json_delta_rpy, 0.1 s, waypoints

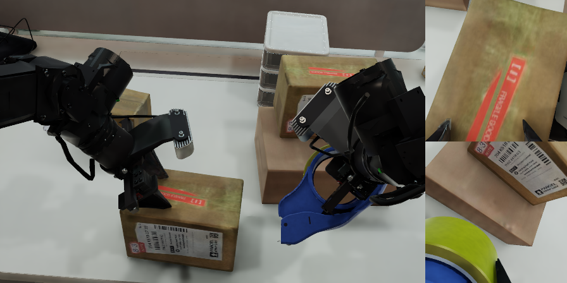R 306 -177 207, 70 -5 -71, 52 -64 56, 21. L 302 88 123, 11 -55 -83, -98 -21 1, 56. Camera -117 10 623, 73 1 -69, 5 -100 3

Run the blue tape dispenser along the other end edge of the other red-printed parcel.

{"right": {"position": {"x": 15.5, "y": -19.0, "z": -22.1}, "rotation": {"roll": 5.2, "pitch": 8.2, "yaw": -4.9}, "grip": 0.00}, "left": {"position": {"x": -11.7, "y": 9.2, "z": -19.7}, "rotation": {"roll": 3.9, "pitch": 4.4, "yaw": 1.0}, "grip": 0.65}}
